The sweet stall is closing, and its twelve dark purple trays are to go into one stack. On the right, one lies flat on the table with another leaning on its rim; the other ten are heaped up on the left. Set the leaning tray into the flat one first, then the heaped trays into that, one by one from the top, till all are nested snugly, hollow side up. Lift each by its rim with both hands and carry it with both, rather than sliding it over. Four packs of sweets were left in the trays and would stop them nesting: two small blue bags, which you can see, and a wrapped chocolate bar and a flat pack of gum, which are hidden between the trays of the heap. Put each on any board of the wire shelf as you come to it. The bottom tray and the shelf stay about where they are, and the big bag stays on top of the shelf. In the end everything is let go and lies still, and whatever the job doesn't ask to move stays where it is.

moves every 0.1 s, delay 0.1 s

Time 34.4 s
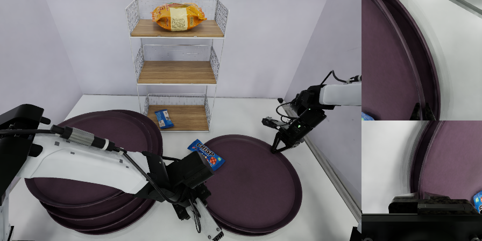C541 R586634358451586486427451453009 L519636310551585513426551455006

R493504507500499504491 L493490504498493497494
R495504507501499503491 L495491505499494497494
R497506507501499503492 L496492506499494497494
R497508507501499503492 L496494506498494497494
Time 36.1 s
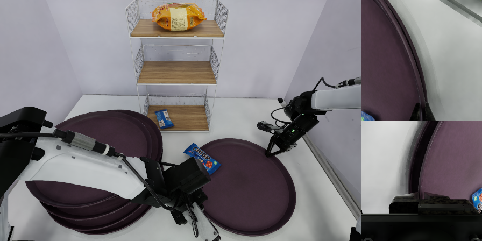C541 R583639359447583483430446453009 L517639309550585513428550453006

R502498504 L501492507500497497494
R502498503 L501492506500497498494
R501499501 L501492504500497498494
L501493502
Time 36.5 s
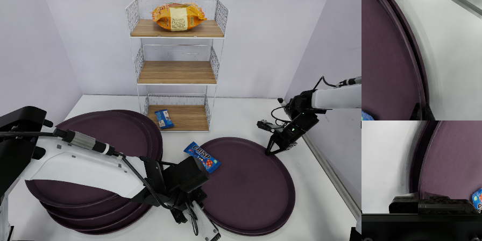C541 R583639360447583484430447453009 L517639310551585514429551451006

R501501499 L501493501
R502501499 L502494501
R502501499 L502495501
R502501499 L502496501
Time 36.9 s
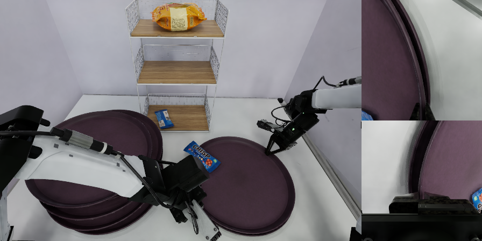C541 R583638360446583484430446453009 L516638310551585514430551450006

R502501499 L502497501
R502501500 L502497501
R502501500 L502497501
R502501499 L502497501
R502501500 L502497501
R502501499 L502497501
R504499501500500499514 L500496500501501499514
R506497503500500499508 L497494498501501499510
R507496504500500499521 L495494496501502500522
R500490502496505504511 L492504486501507503512
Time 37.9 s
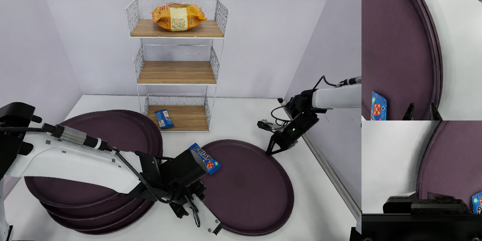C541 R586639362452587487430454445020 L517632314555581519437555445018

R498488498492507506513 L487520476500510509513
R496486494490508507505 L483528473499511512505
R494484491489509507500 L482520473498511513500
R491485487488509508500 L483509473498510513500
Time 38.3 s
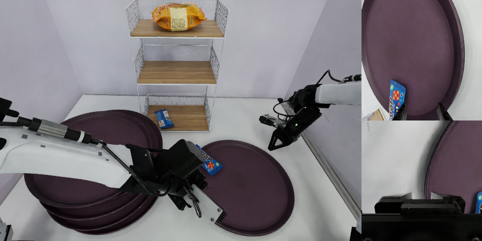C541 R589636366455589490431459441033 L518625315559577522443560444032

R489484485487509508500 L480500475494504511500
R488480486488509508500 L478494476490498509500
R485479487492510508500 L475495479487493507500
R482481485496510507500 L472498482485490506500
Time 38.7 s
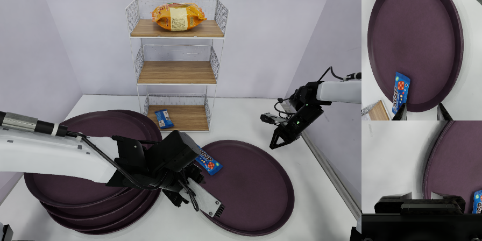C541 R589634365455589489431458441033 L514616314560577523449559437033

R476482483499511507500 L468505485484488506500
R472482482502511507500 L464512487483487507500
R467483484504512507507 L460521486482487508500
R463487486505511507507 L458527485482487509500
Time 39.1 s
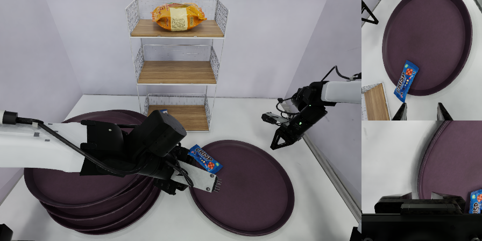C541 R587631363456590494430462439034 L509604316564572527471555422033

R462491486505511508511 L458529485481487510500
R462493487505512508507 L459528486481487509500
R462493487505512509510 L459527487481487509500
R461493487505511509507 L458528487481488509500
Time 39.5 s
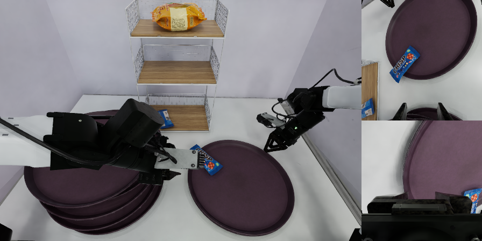C541 R580630359457590504430469435046 L498598318563571530494543410033

R461493487505511510511 L458529487481488509500
R460494486505510510507 L458531487480488509500
R460495485505510511510 L457532487480489509500
R459495485505510511507 L458533487479489508500
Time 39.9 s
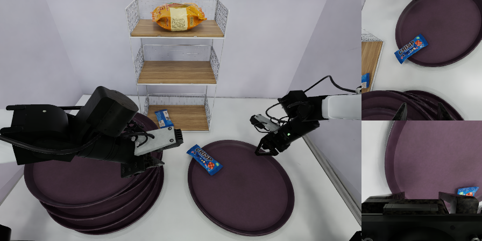C541 R572629356457589514430477433057 L488594321562570535516532407033

R459495485505510512511 L457533487479490508500
R459495485505509512507 L458532487478490508500
R459495486505509512511 L458533487478490508500
R459496486505508512507 L458534487477490507500
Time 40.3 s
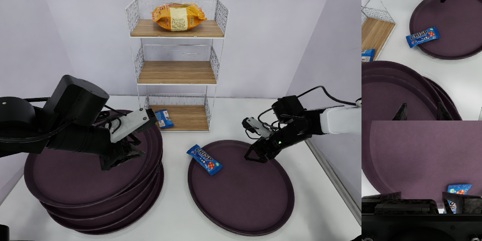C541 R562629353456586526430485430070 L474589324559570541543516411033

R460497487505508513511 L456536487476491507500
R461497488505508513508 L456535488476491507500
R471497490501508513505 L471537484479498509500
R471496492501507513508 L473537484479500508500
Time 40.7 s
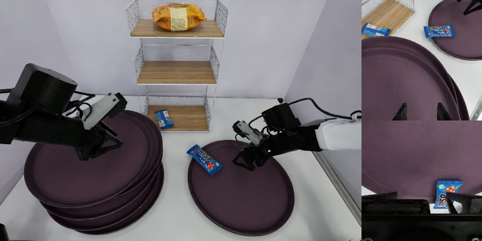C541 R552629350454582535431492429082 L459586328554570546563501423033

R471496492502507514507 L472537485478500507500
R474499489500506513505 L475536486480501507500
R472500487500504513500 L473532486480500506500
R473498491501505514500 L474530485479500504500
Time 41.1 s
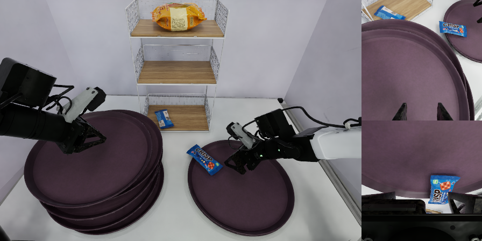C541 R546629350453577542430496429089 L448586330550572547574492433033

R475498491500504513500 L476531487479501505500
R474501489499504513500 L474527489479500503500
R474503490499503513500 L476523489479501501500
R477505489497503513500 L479519490481502500500
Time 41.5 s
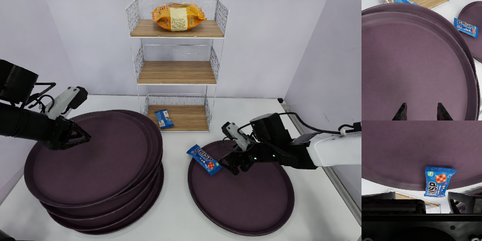C541 R541627350450571549430501428089 L437588332545576548584484448033

R477509488497503513500 L478517491481502499500
R478511488496503513500 L478517491480503498500
R479511488496503512500 L481518492480504498500
R479511488496502513500 L480518493480504497500
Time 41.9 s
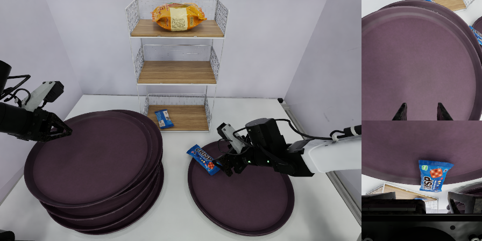C541 R535627350448566554430503428089 L424585334539577550591477465033

R480510489497502513500 L480518493479504496500
R482510489496501513500 L483517493480505495500
R483512489496501513500 L481516495480503494500
R483512489496501513500 L482516495480503492500
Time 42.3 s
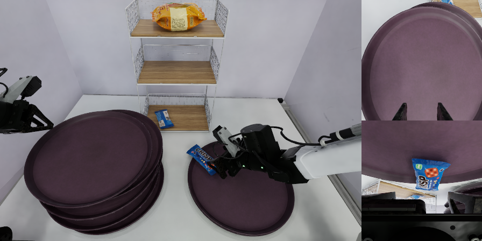C541 R532628350446561557430506428089 L411584337534580549594472482033

R485512488496501513500 L486515494481504492500
R486513487495500513500 L484515496481502490500
R489513487495500513500 L486516496482502489500
R490512488494500512500 L490516497483503489500
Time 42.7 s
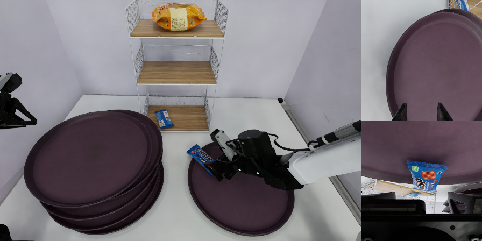C541 R529631350444557560430507429089 L400582338530583547594467499033

R491513487492500511500 L493519497483502488500
R491513487492500511500 L499520497484503487500
R492513486491500510500 L500520497484502487500
R493513485490499510500 L505520497485504487500
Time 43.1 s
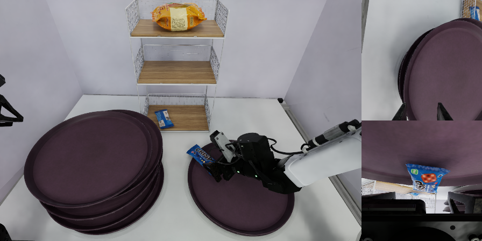C541 R529632351443554562430508429089 L391582339527585545592464513033

R493513484490499509500 L512523497487507488500
R493512484490499510500 L516526496488509489500
R494514483489499509500 L518529496489510489500
R494514483489499509500 L518531496489510490500
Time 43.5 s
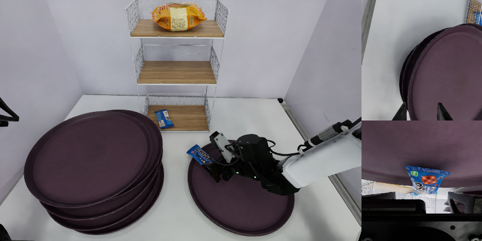C541 R528633351443554562430508429089 L388583339526586544590462520033

R494513483489499509500 L517534496489510490500
R494513483489499509500 L517534497490510490500
R494514483489499509500 L517532497491511491500
R494513483489499509500 L517529497491511491500
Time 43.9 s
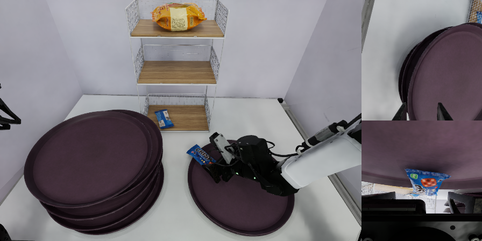C541 R528634351443554562430508429089 L388585339527586543589461523033

R494512483489499509500 L517526497492512491500
R494510483489499509500 L517523496492512492500
R494510483489499509500 L518524496492513492500
R495509485490499508500 L518524495491513491500
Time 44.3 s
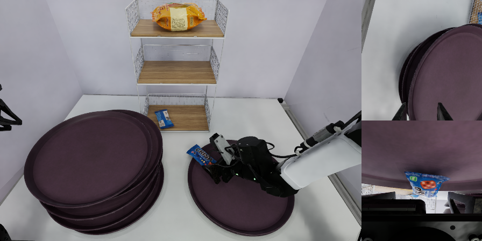C541 R529635351443554562430507429089 L388586340527586544589461523033

R494506488491499508500 L518524495491513491500
R494501493493500507500 L517522495492512492500
R495499496496500505500 L514518495493511494500
R497498498497500503500 L511509495496509497500
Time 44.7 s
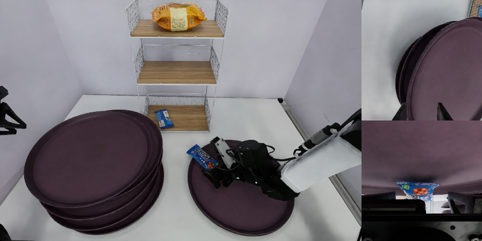C541 R528638347440555558430499429089 L390591339533586538587457522033

L507502497499507499500
L503499499500504500500
R501499502
R502499502
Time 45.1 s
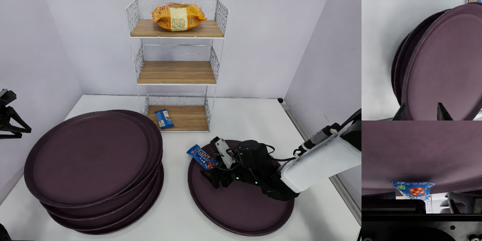C541 R527637347438555556430495429089 L392592338538586533587455518033

R502499502 L498499502
R502499502 L498498502
R502500502 L498498502
R502499502 L498498502
R501499502 L498498502
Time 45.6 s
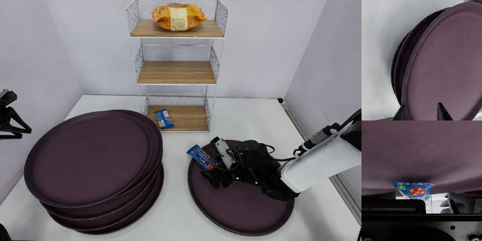C541 R527638347438555556430495429089 L392593338538586533587455517033

L498498502
R500498501 L498498502
R500498502 L499499501
R500497502
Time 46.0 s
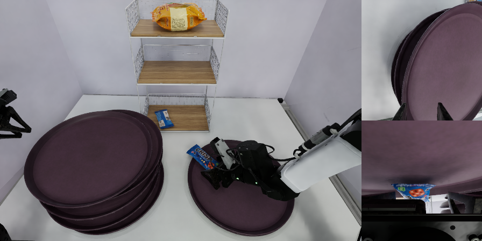C541 R527638346439556556430495429089 L392592338538586533588455517033

R499497502
R499497501
R499497501
R500491502
R499485502
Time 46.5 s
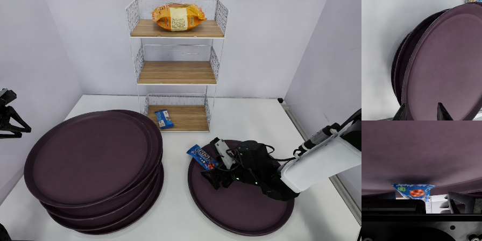C541 R527638346439556556430495428089 L392592338538586533588455517033

R503482500501499502500
R506481498501498503500
R511489494500494506500
R516499490498492507500
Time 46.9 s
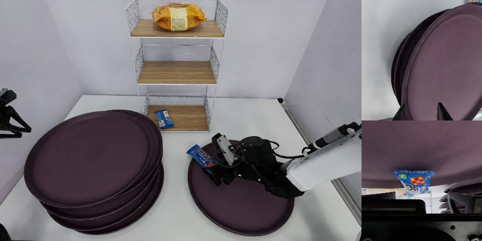C541 R528632347437553557431495428089 L392592338538586533587455517033

R515508486497491505500
R509511486498491505500
R501507488500492506500
R500507490500493505500
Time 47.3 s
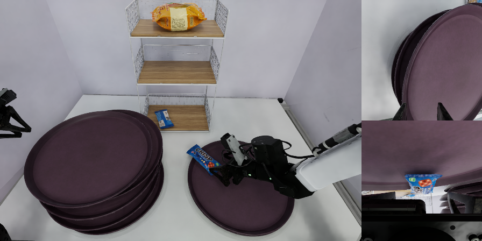C541 R533633346433552553434491426089 L392592339538586533588455517033

R500512491499495503500
R501516493498496502500
R501518493498497501500
R501520492498497501500
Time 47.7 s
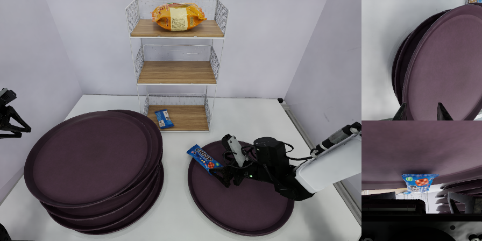C541 R532633345429549551437490423089 L392592339538586533588455517033

R502516492
R502512493
R502508494
R501508494
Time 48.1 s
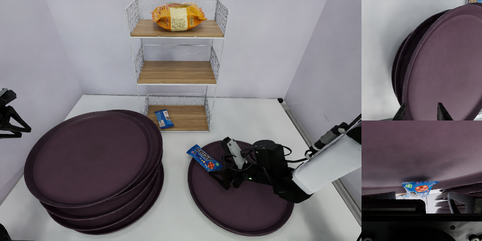C541 R532636345429549551438489423089 L392592339538586533588455517033

R502509493
R502510493
R502510493
R501506496
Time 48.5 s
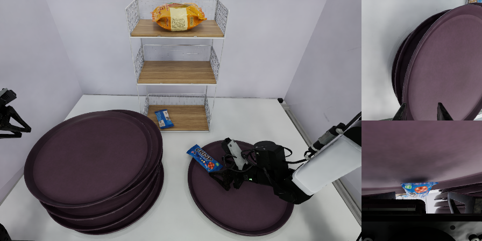C541 R533637344428549550438489422089 L392592339538586533588455517033

hold
hold
hold
hold
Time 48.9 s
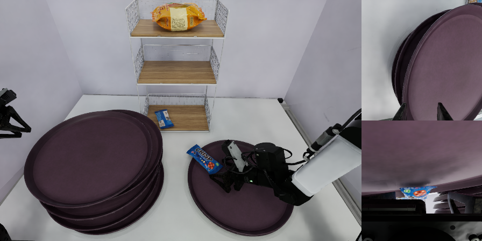C541 R533638343428549549439488422089 L392592339538586533588455517033

hold
R500493500
R500486500
R503484495499501499500
R506482491
R511488485497503498500
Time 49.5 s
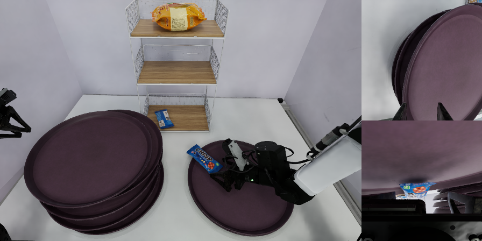C541 R533635343427548549439488422089 L392592339538586533588455517033

R515499480494504496500
R514505483493504495500
R512508486494505495500
R510510488495505496500
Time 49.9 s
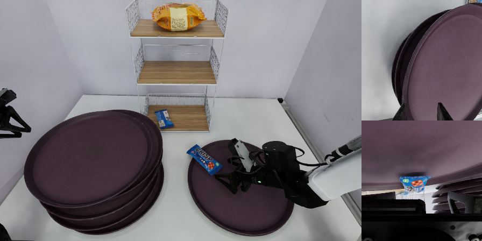C541 R536632339429550549438488422089 L392592339538586533588455517033

R508510489495504496500
R506510492496504497500
R503507497498503498500
R501508498499503499500
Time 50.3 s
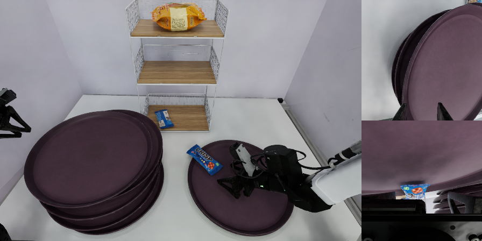C541 R538635337431554549436488424089 L392592339538586534588455517033

R500509499
R500510499
R500507499
R499502500
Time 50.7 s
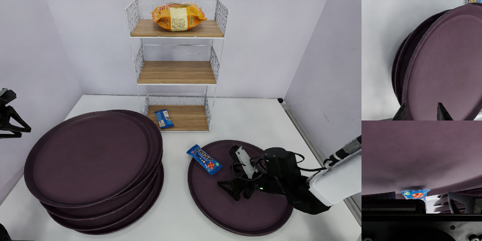C541 R539638336432555548436487424089 L392592339538586534588455517033

hold
hold
hold
hold
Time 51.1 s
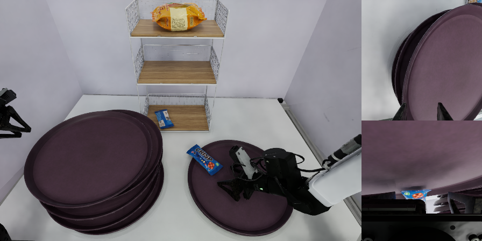C541 R539637336432554549436488424089 L392592339538586534588455517033

hold
hold
hold
hold
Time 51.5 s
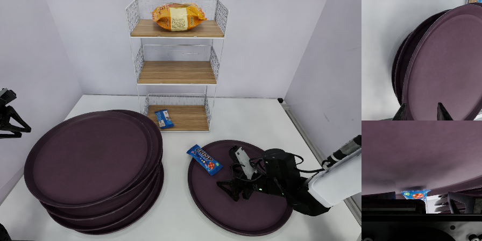C541 R539638336432554550435488425089 L392592338538586533588455517033

hold
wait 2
R500494500
R500487500
R502484497
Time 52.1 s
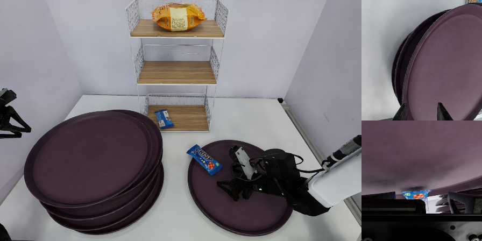C541 R539638336433555550434487426089 L392592338538586533588455517033

R504480494500500500500
R509486488499502499500
R513496482496503498500
R514504481495504497500
